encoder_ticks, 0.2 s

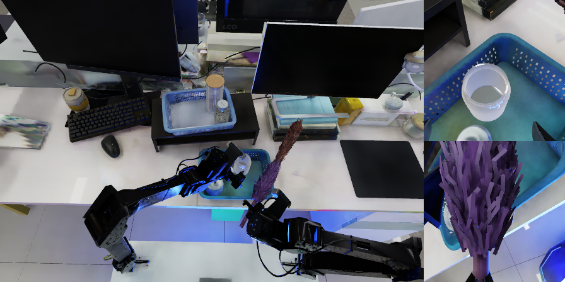R joints 79 53 47 -51 36 106, 152 -108 148, 65 28 -71, -40 -66 -63, 3. L joints -49 96 64 -4 -3 -1, 316 -56 126, 54 -57 -62, -73 -68 -1, 83. Camera -88 29 953, 52 0 -85, 2 -100 2
2944,2654,2579,1467,2460,3252,3,1486,3137,2772,1997,2009,2039,83

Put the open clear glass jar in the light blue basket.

2944,2655,2579,1467,2460,3252,0,1488,3185,2789,2027,2012,2041,82
